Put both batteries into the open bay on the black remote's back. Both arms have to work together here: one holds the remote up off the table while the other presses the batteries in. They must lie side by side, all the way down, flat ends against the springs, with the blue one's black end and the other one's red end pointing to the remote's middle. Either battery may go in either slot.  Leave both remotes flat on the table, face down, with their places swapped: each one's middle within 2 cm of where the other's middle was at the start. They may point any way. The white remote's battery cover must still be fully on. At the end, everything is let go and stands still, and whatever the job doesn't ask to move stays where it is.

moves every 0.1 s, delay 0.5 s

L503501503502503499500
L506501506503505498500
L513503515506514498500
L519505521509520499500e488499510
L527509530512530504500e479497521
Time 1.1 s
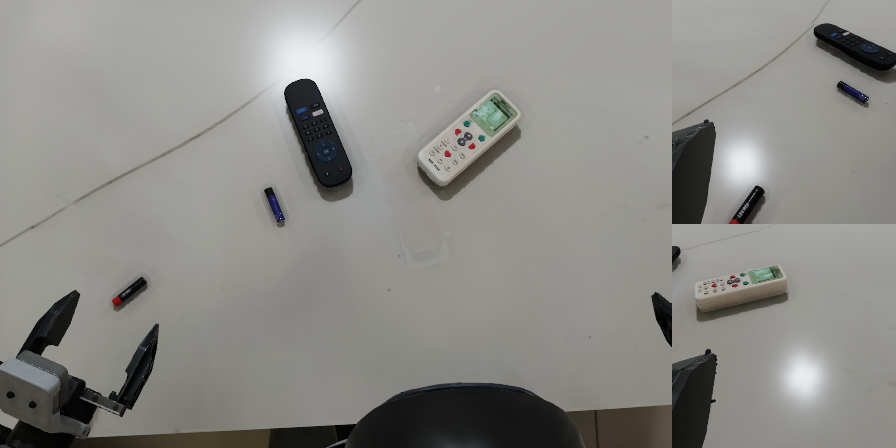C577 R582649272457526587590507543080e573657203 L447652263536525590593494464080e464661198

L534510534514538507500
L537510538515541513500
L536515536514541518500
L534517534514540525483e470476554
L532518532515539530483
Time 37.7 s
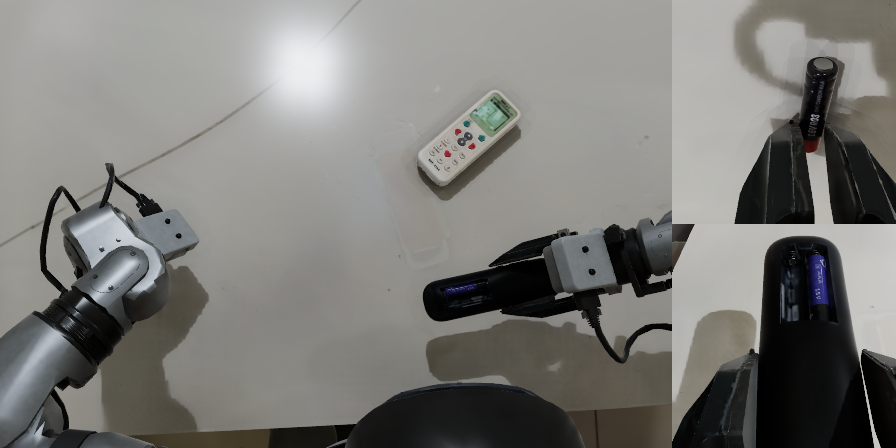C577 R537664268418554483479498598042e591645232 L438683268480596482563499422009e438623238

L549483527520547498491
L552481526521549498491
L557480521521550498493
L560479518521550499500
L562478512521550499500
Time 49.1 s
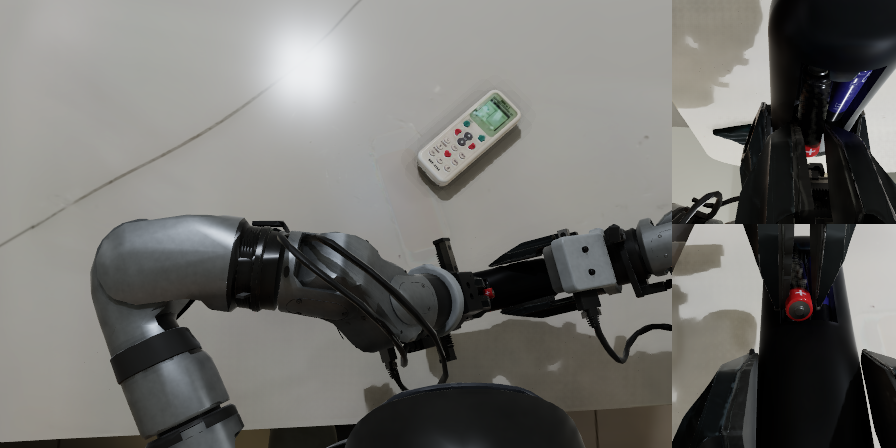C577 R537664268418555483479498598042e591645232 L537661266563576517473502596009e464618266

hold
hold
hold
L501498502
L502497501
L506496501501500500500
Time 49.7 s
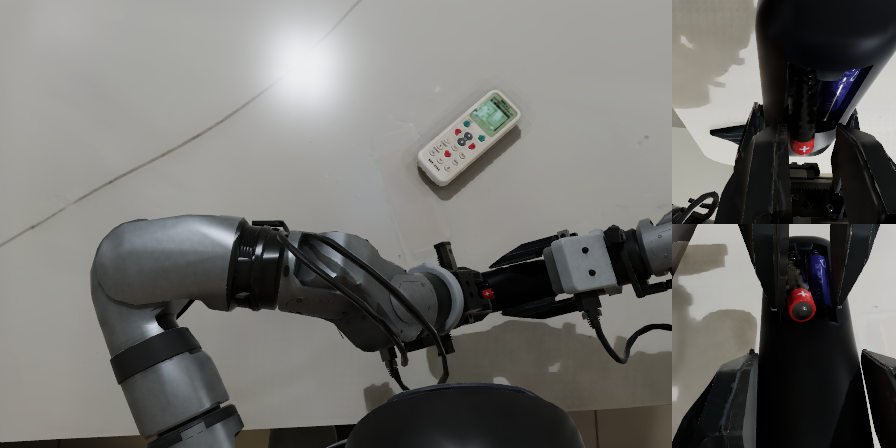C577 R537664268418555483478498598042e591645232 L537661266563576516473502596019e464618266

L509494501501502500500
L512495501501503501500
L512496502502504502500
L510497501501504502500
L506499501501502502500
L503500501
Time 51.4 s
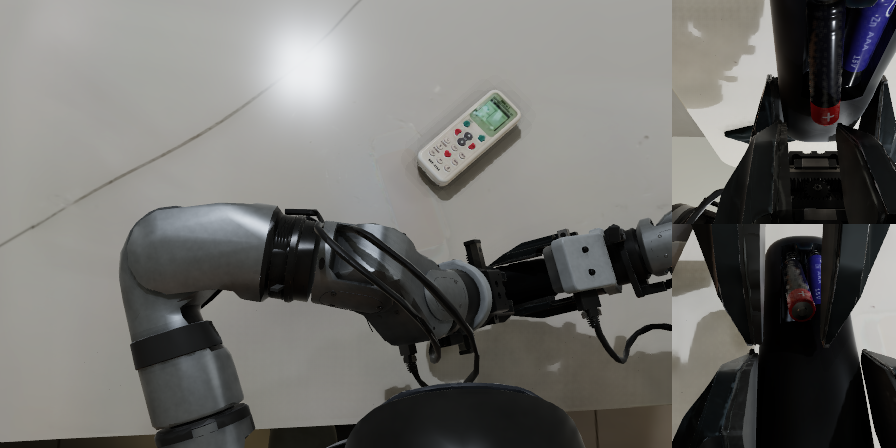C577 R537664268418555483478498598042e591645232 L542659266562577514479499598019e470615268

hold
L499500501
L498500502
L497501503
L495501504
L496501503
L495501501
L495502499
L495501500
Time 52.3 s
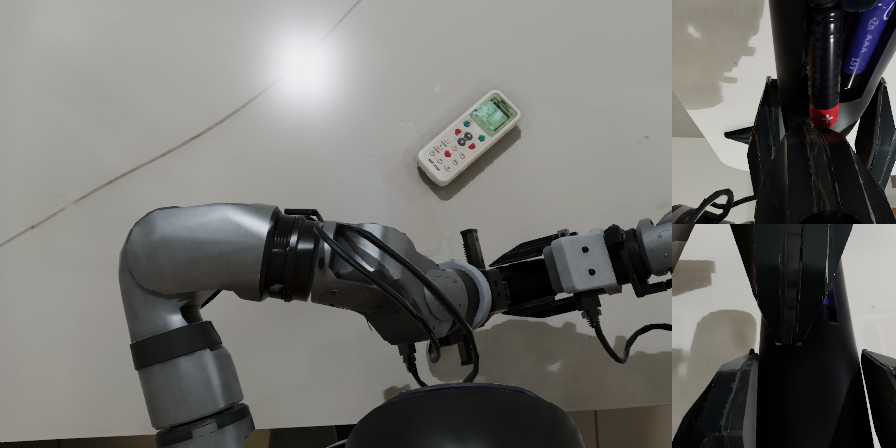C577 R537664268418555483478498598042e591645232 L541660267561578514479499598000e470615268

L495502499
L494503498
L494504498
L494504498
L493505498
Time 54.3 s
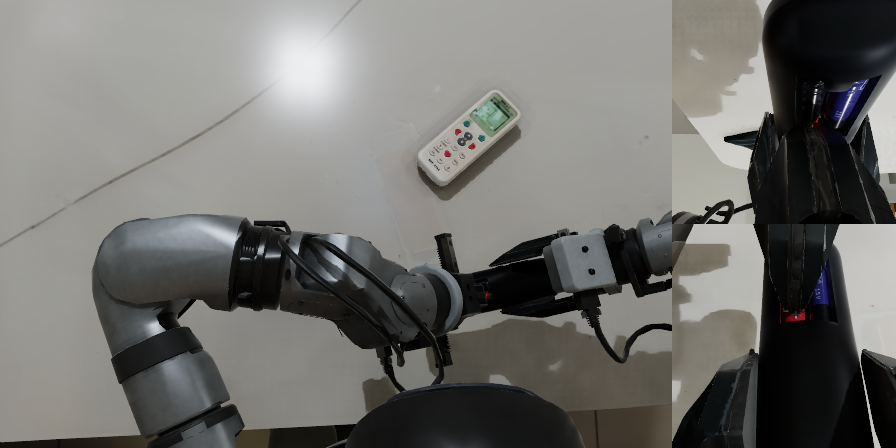C577 R537664268418555483479498598042e591645232 L537662266563576515479498598000e464618266

L496506499
L496506499
L496501500
L497496500500500500500
R504500504499502501490 L493491499
R508500509499505501490e507488500 L491487499
R521502520498513502490e509485499 L491491513499495501540
R530504528497519502490 L491498527498489503540
R542505540497528504490 L491505544497483505540
R553505549497534503490 L490510553496480506540
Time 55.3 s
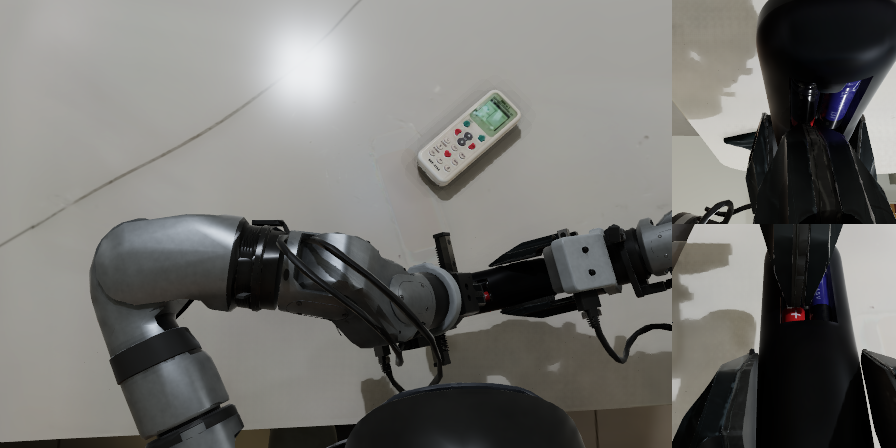C577 R537663268418554483478498598042e591645232 L536662267562577515478498598000e464617266

R559504553498539503490e503493504 L492516561495478507530
R560504554499540503490e502493507 L493519567496476508515
R554504547500536501490 L493518564497477507500
R547505541501532500490 L492516557498479506500e526508507
R535504527500523499490 L492510541499485504500e519507504
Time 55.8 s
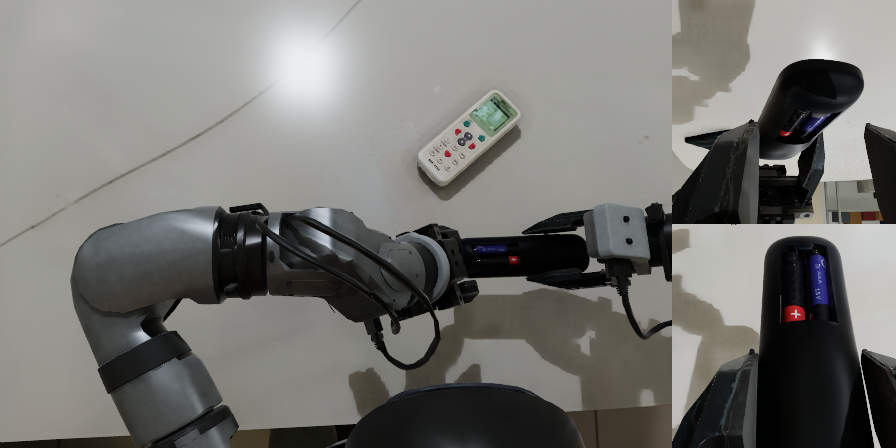C577 R548664280414551501502500600042e593641232 L532660276557579522466499594050e463615265

R525503519500517499490 L494506528500490503500
R515503509500509498490 L496500515500495501500
R509502504500505498490 L499499507
R506502502 L498498504
R504502501 L499498502
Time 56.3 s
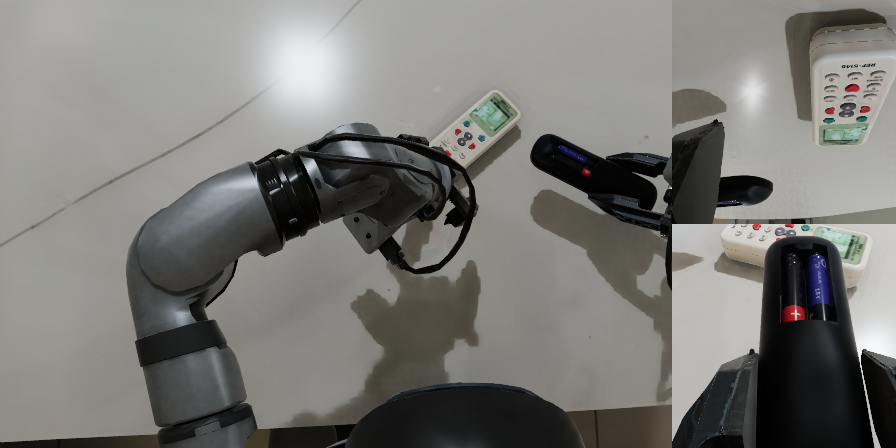C577 R570665303425547547553501585042e593640235 L529669302539587531437500578072e472616269

R504502500 L500498502
R504501500 L500498502
R503501500 L500498502
R502501500
hold
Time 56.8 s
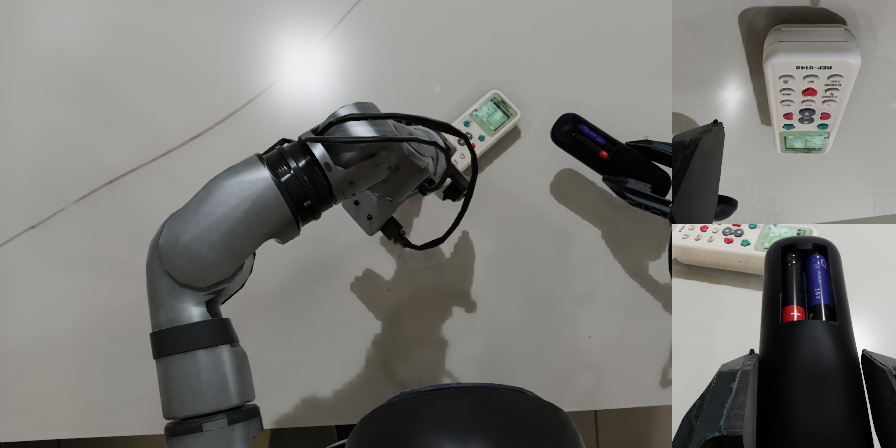C577 R573665306429547552559500581042e593640235 L528669305537587532434501575072e475617269

hold
hold
hold
L502503501
L504506503
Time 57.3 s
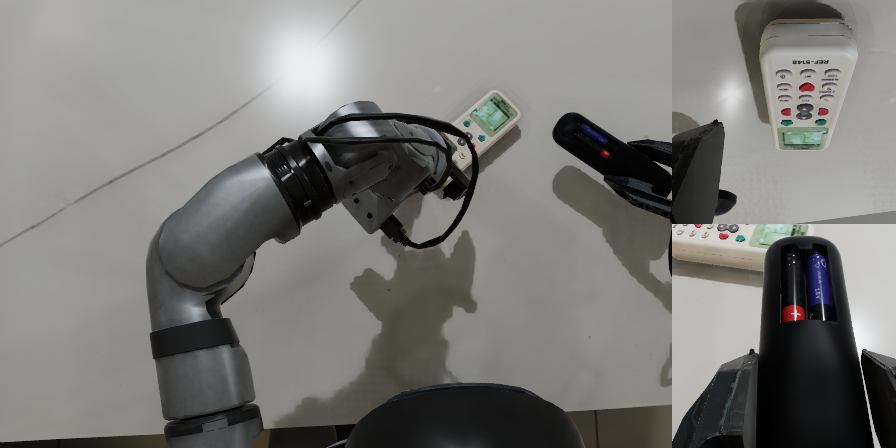C577 R573666306430548552560500580042e593640235 L528669306537587533434500575072e475617269

L509514507
L512520510501499500500
L510524511
L506524510
L502522507
L500520504
L499514502
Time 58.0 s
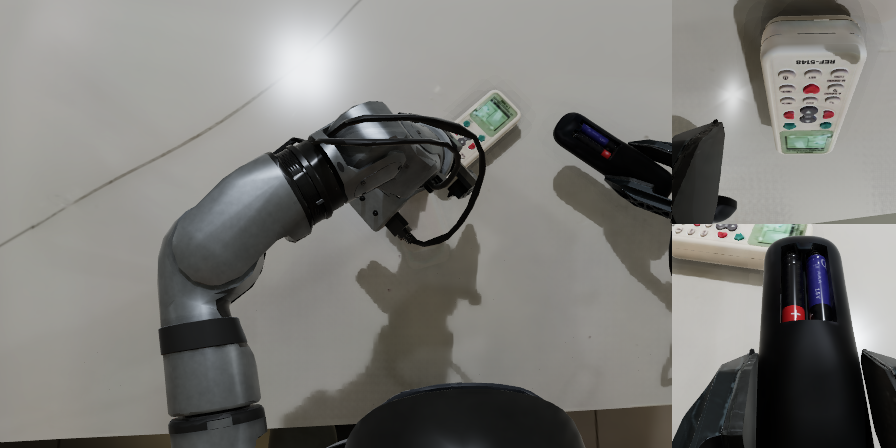C577 R574666306430549552560500580042e593640235 L530671307537587533434500576072e478618270

L499510501
L499506500
L499505499
L500503499
L500503499
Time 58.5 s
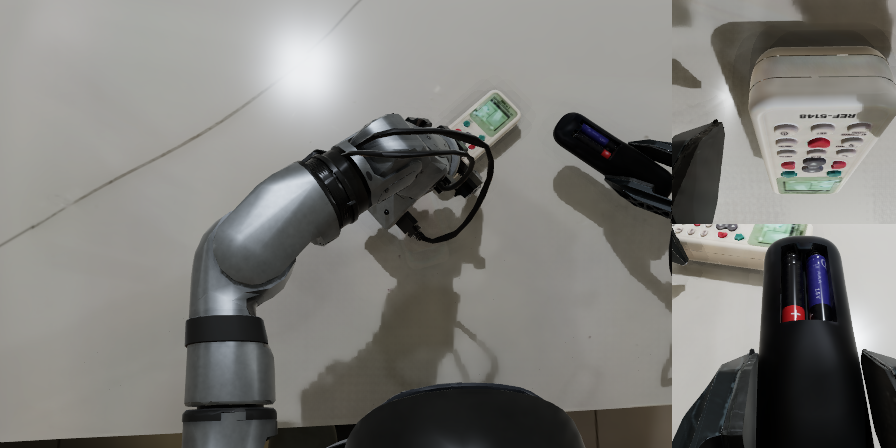C577 R573666306430549552560500580042e593640235 L533680309537587534434499575072e483623270

L500503499499500500460
L499502499499500500460
L499502499500500500460
L499501499500500500460
L499501500500500500460
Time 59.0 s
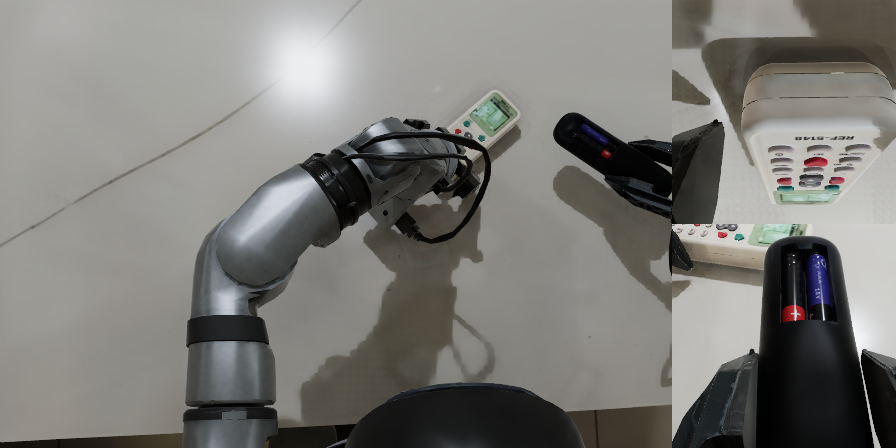C577 R573666306430549552560500580042e593640235 L533682310537586534433498575072e483624270

L499501499499500500460
hold
hold
hold
hold
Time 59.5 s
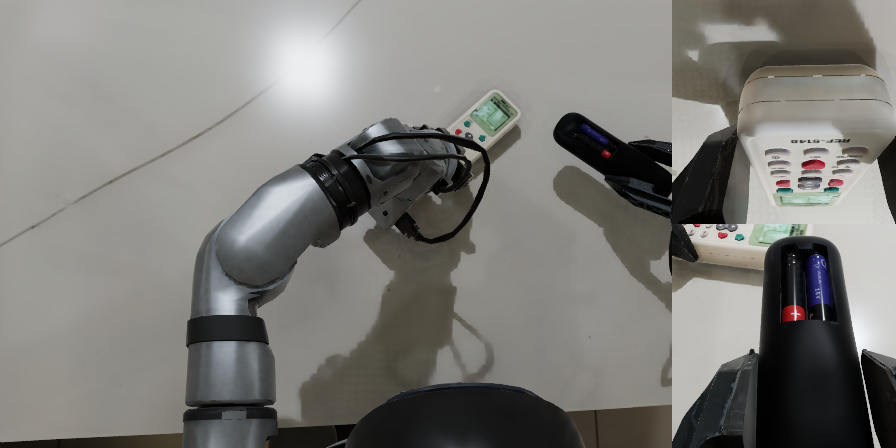C577 R573666306430549552560500580042e593640235 L533682310537586534433499575050e483624270

L500498500
L500494500
L500484499499499499490
L500475500498498496490
L500467500493492484490
L501464498488487474490
L501465496482481466490
L504466494480479462490
L504465495477475460490
L503463496475472461490
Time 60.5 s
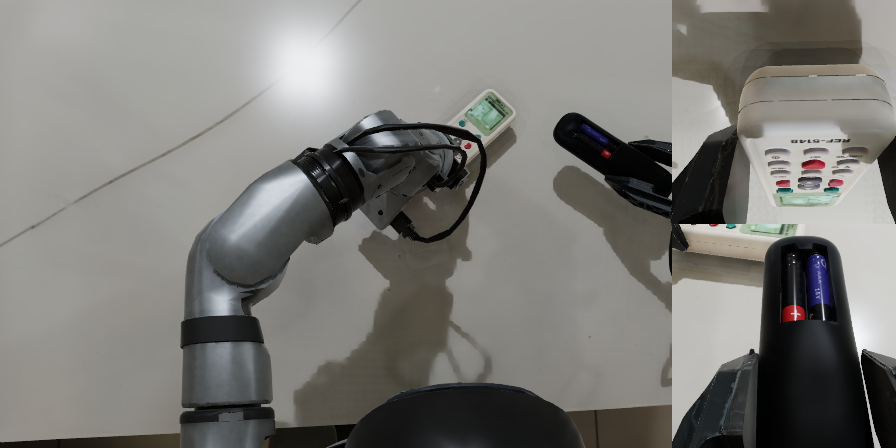C577 R573666306430549552560500580042e593640235 L531678309537587532432503573050e480623270

R495501501 L503463497472470463490
R490502503 L501463498470469464490
R476505507 L499464499468469467490
R465508511 L498465499465470469490
R449510515 L497467498462472471490e488520482
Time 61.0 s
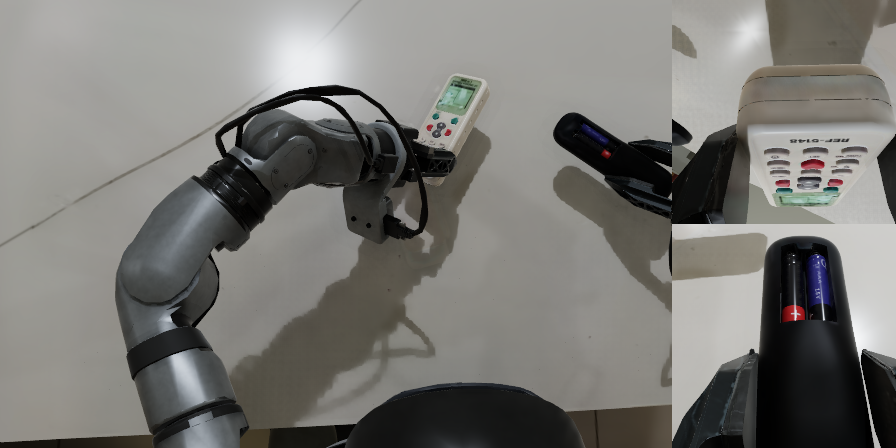C577 R573666306430549552560500580042e593640235 L527670306565572526425553540050e464628265

R440511518 L495470497460473473490e491519483
R439514517 L494470498459476474490
R444517516 L493471497458479474490
R456519512 L491477496455482474490
R464520509 L491480494454485474490
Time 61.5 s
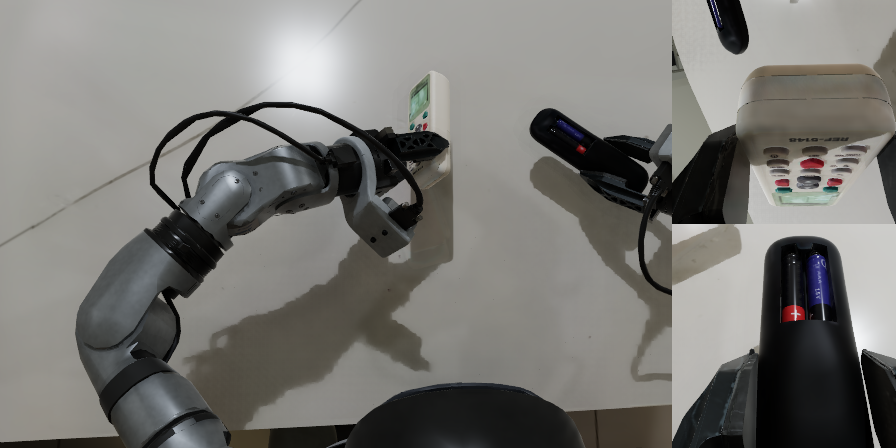C577 R563668309431549553560499580042e591643237 L524662304580550532460585466050e454638256

R477520506 L492481493454489473490
R485520505 L491482492454492472490
R491515503 L491483492455496469490
R493509502 L491483492456499466490e507517492
R494504501 L491483493459502463490e510520492
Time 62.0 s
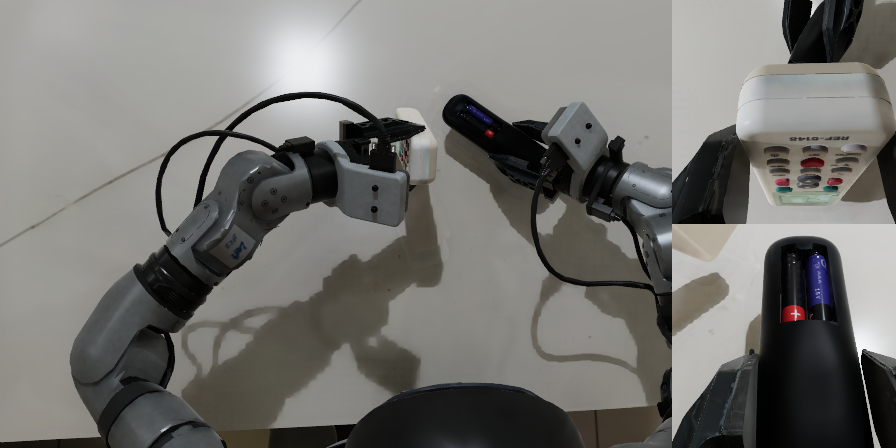C577 R543674314430548553560500580042e584649242 L521656302586541532504556417050e451643250

R494502501 L489482493461503462490
R493500501 L488484495468504465490
R494500501 L490485494474505466490
R494499500 L493488495483505474490
R494499500 L495489496490504481490
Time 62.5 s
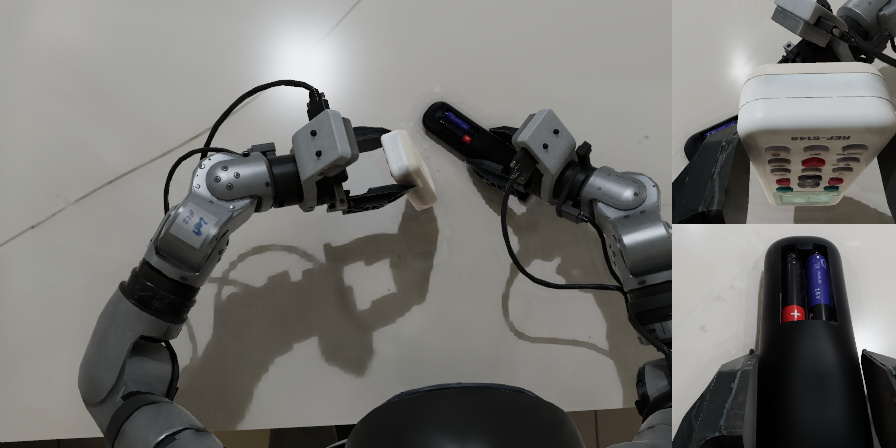C577 R539681316431550553561500579042e580652244 L517653299597513520522476405050e452649246

R493499500 L497490497496503489490
R494499500 L499491497499502494490
R496499500 L500492497501502496490
R498499500 L501492496501502497490
L501492497501502497490
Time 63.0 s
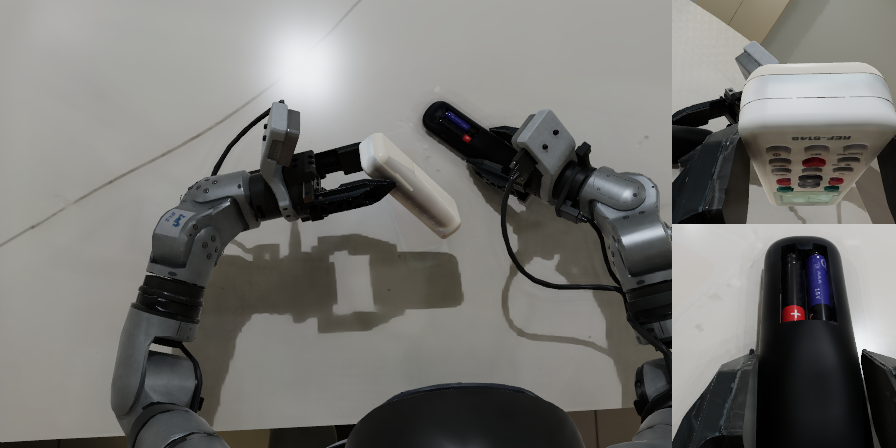C577 R539681316431549553561500579042e580652244 L513651297596481518503440420050e456654244

L501492497501501497490
L501493497
L501495498
L500498499
hold
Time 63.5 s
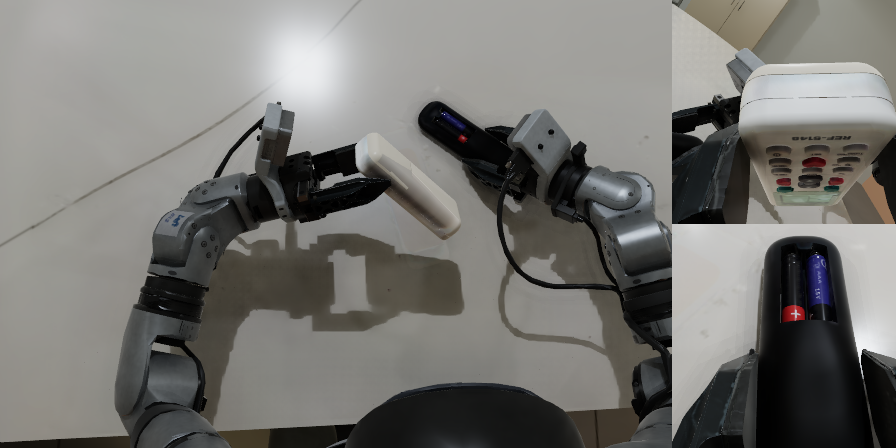C577 R538681316430549552560500580042e580652244 L512650297596476517498437422050e456655244

hold
hold
hold
hold
R500500500499500500520
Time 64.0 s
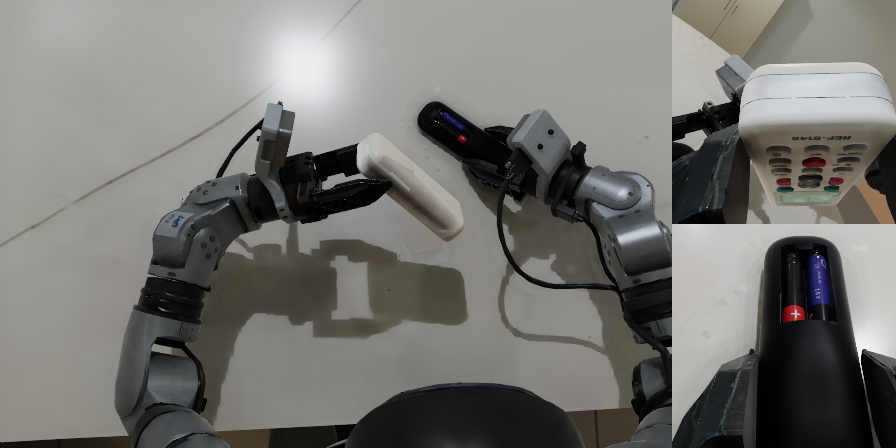C577 R538681316430549552560500580042e580652244 L513648297595474516497438421050e456655244

R500500500499500500520
R500501500499500499517
R501502499
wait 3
R502498499
R503496498
R506489496
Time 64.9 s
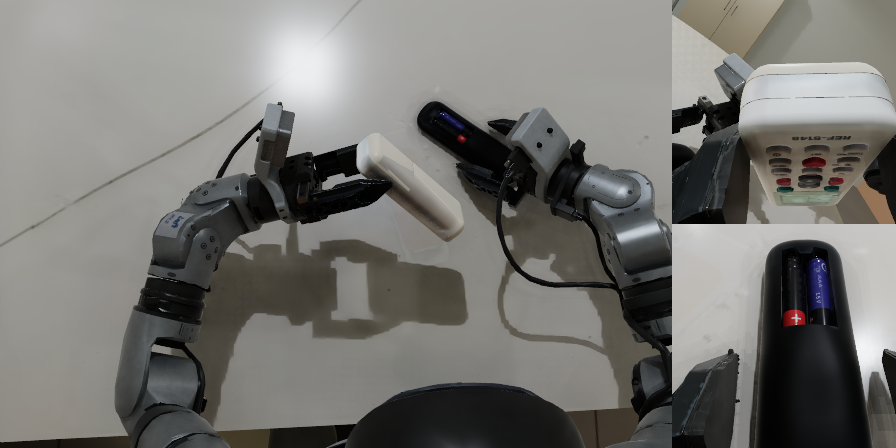C577 R538681316430549552560500580061e580652245 L513648296595474517496438421050e456655244

R509483494
R505475486495497508519
R498470480491494516519
R493467473486490524511
R489466470484488529500
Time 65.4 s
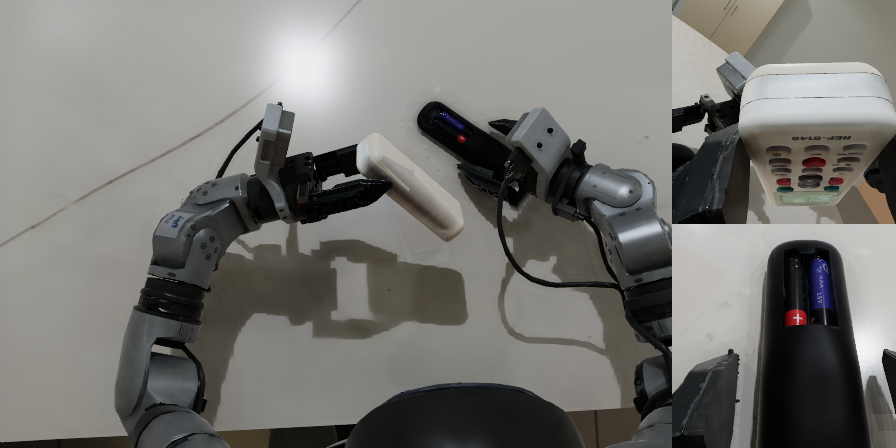C577 R539680315431550552559499581061e581651244 L513648296595474517496438421050e456655244

R485465466482485535500
R483466464479484539500
R484470467482486538500
R485473471485489535500
R490480480490493526500
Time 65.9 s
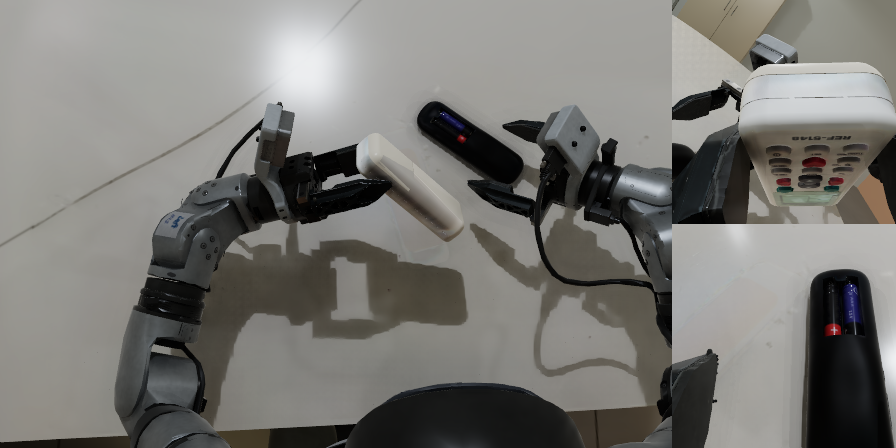C577 R538669308419543539550518585079e584648242 L513648296595474517496438421050e456655244

R495485487493496518500
R498492494496498510500
R500496497498500506500
R501498499499500503500
R501499500499501503500
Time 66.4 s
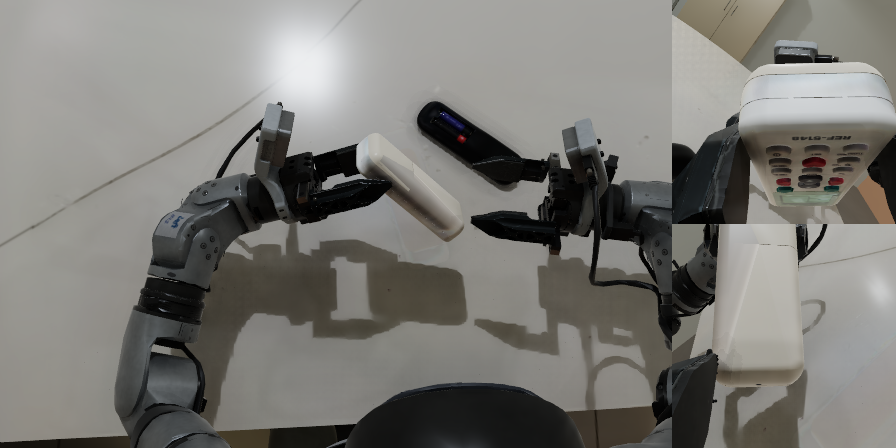C577 R532657294401504513513556582079e584650241 L513648296595474517496438421050e456655244

hold
hold
hold
hold
hold
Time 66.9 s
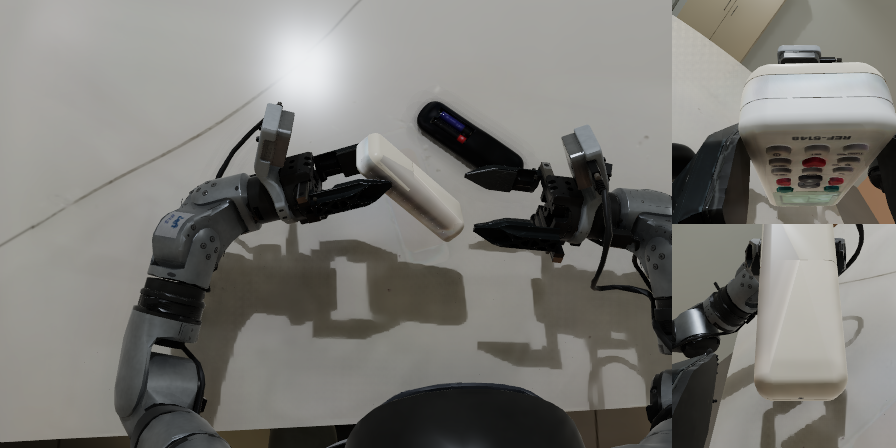C577 R531654291401495510505560580079e583651241 L513648296595474517497438421050e456655244

hold
hold
R497499500
R493499500
R484497501500500501500
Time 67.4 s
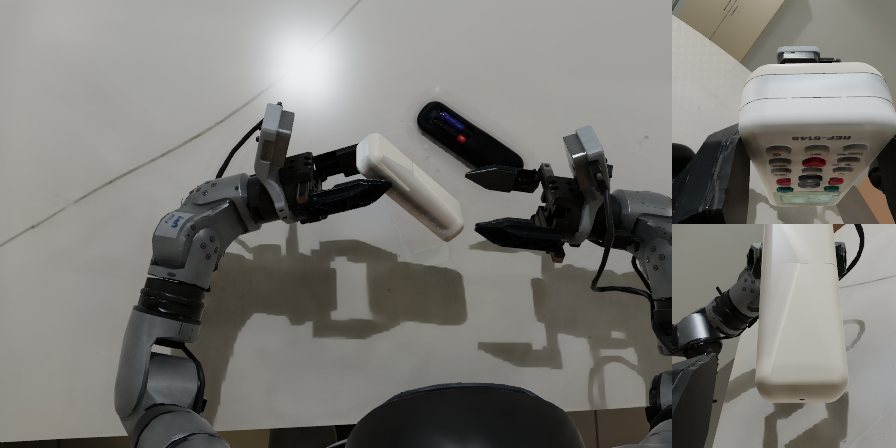C577 R531654291401493511504561579079e583651240 L513648296595474517497438421050e456655244

R476496501499500501500
R471495502499500501500
R469494502500500501500
R473495501
R477496501
R484498500
R488498499
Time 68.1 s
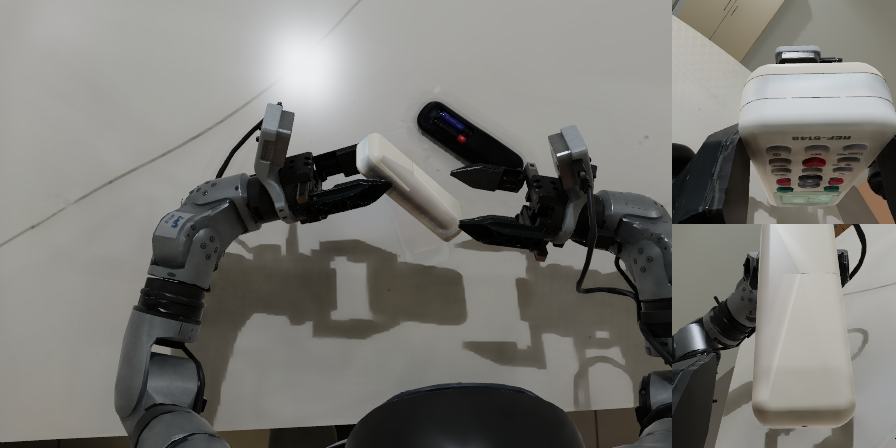C577 R526653292401491513505562578079e580653241 L513648296595474517497438421050e456655244

R493499499
R494498498
R496498498501499500460
R496499498500499500460
R497498498501499500460
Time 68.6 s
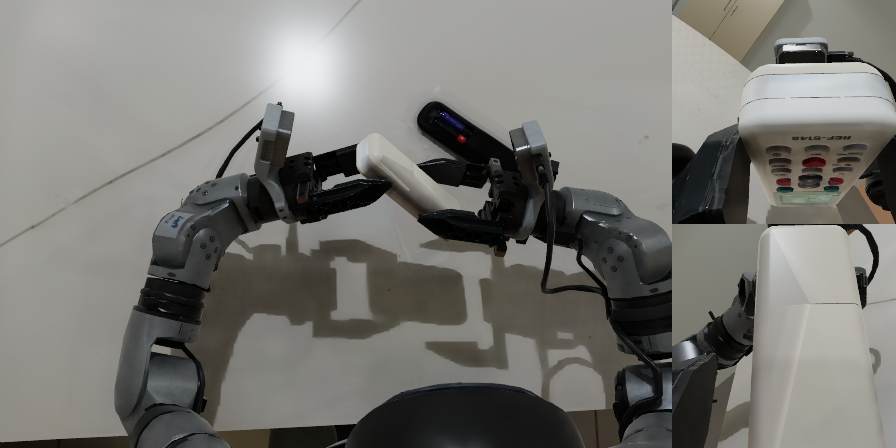C577 R517652293401490514505562578079e576656242 L513648296595474517497438421050e456655244

R497499498500498500460
R497499498500498500460
R497499498500498500460
R498499498
R498499498
